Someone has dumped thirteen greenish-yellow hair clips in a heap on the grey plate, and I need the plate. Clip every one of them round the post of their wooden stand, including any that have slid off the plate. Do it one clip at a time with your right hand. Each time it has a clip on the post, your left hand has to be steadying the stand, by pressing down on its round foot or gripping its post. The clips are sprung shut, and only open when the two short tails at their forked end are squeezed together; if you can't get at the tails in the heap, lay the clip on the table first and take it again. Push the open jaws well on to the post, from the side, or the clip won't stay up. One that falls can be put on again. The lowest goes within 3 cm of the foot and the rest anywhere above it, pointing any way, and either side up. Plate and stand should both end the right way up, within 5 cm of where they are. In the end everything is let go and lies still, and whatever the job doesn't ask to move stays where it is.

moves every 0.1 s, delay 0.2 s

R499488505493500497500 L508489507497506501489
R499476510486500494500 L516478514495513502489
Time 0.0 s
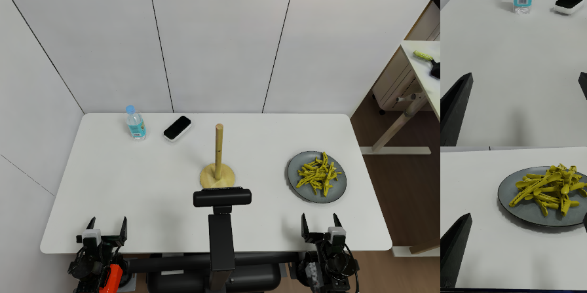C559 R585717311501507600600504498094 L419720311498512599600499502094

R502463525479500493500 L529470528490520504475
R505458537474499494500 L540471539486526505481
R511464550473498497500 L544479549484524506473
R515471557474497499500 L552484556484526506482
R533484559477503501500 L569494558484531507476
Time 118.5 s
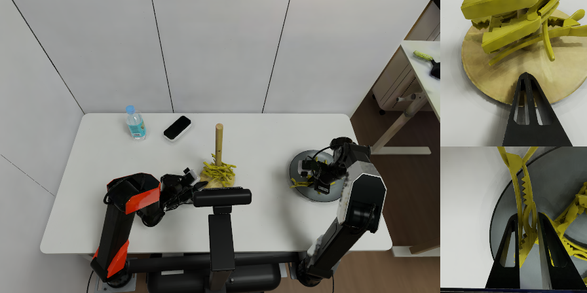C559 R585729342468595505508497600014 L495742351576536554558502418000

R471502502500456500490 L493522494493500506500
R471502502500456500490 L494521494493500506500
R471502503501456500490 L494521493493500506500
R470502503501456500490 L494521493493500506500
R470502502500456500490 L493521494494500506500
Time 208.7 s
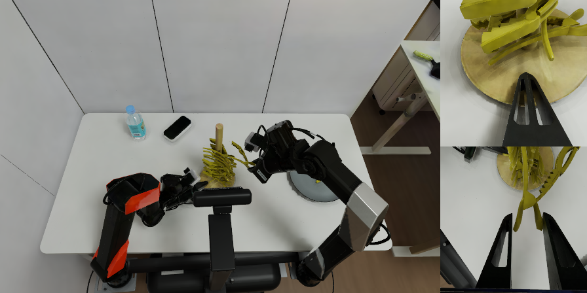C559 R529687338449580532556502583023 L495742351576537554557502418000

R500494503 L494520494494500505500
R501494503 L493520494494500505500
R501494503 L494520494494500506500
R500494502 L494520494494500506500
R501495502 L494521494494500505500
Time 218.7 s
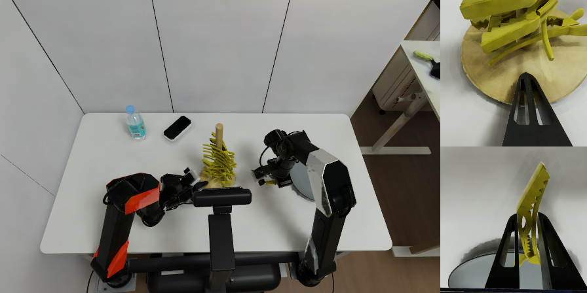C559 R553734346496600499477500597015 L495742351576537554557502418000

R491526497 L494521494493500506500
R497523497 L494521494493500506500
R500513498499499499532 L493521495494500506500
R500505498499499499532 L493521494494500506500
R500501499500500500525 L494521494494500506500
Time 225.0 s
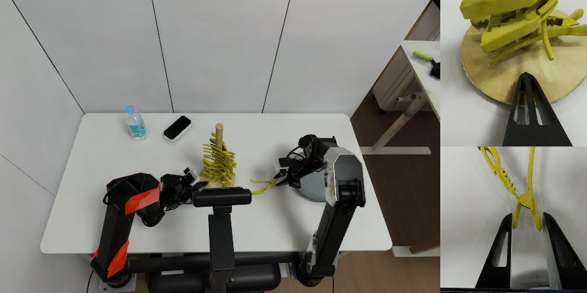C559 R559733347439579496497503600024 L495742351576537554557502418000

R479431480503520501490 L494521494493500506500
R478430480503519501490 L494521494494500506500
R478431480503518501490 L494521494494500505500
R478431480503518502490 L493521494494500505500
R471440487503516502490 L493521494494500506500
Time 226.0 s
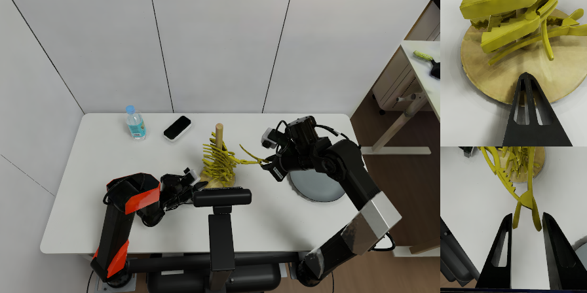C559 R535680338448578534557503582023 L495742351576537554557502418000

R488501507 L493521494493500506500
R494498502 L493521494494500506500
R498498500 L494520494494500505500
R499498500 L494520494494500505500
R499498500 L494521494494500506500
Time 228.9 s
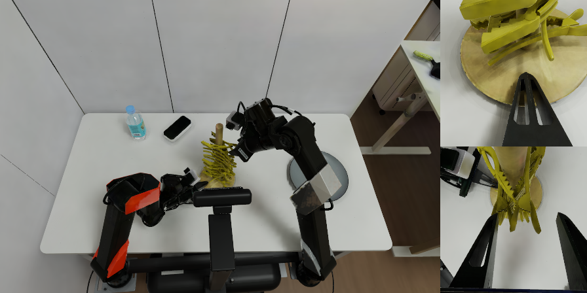C559 R518681351449579534557501582048 L495742351576537554557502418000

L493521494493500506500
L493521494494500506500
L493521494494500505500
L494521494494500505500
L494521494493500506500
L494522494493500506500
L493521494493500506500
L493521494494500506500
L493521494494500506500
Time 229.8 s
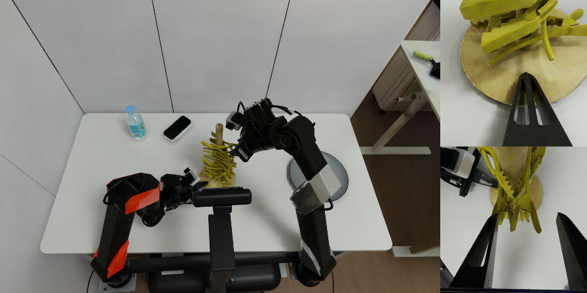C559 R518681351449579534557501582048 L495742351576537554557502418000

R509496497 L493521494493500506500
R518492493 L494521494493500506500
R531489488 L485513489494500506500
R538488484 L477505484494500505500
R539490483 L464494478494499505500
R535493485 L458483477496499504500
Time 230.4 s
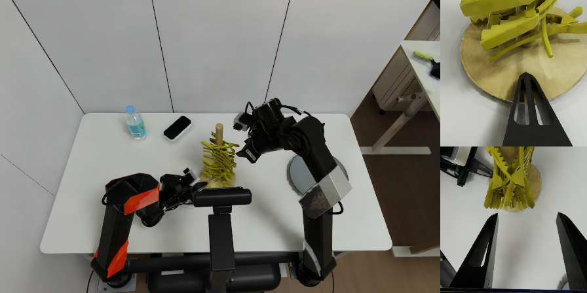C559 R527679348450580533557501582048 L493742349575539553557501418000

R526496489 L462471481
R519497493 L468462487503499497500
R510498497 L476467491504499497500
R505499499 L481473495504498497500
R501500499 L490482498503499497500
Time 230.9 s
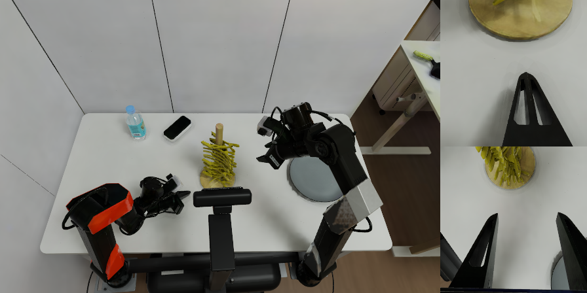C559 R538676343450579534557501582048 L477736339573548550557499418000

L495490500502499498500
L498495500
L498498500
L499498500
hold
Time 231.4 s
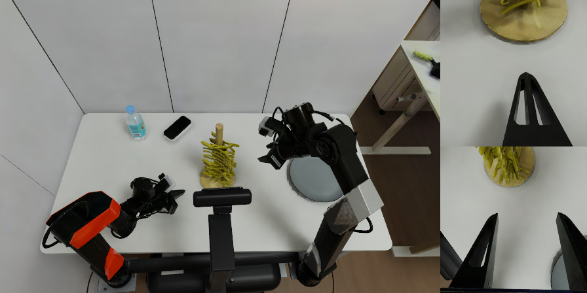C559 R538677343450580534557501582048 L475732338573545551558499418000

hold
hold
hold
hold
hold
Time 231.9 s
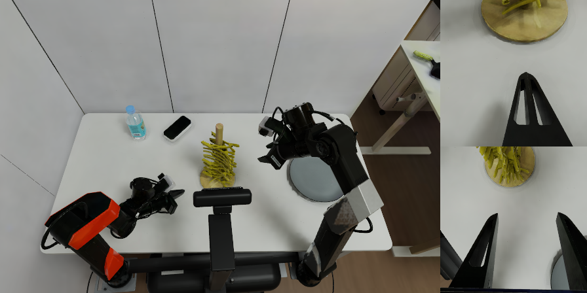C559 R538677343450580534557501582048 L475732338573545552558499419000

hold
hold
hold
hold
hold
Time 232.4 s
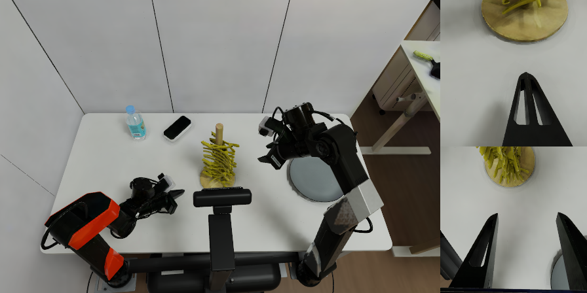C559 R538677343450580534557501582048 L475732338573545552558499419000

hold
hold
hold
hold
hold
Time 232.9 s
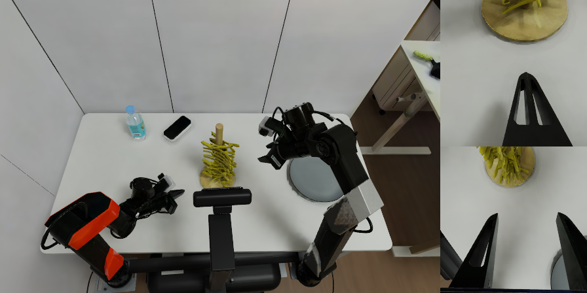C559 R538677343450580534557501582048 L475732338573545552558499419000

done
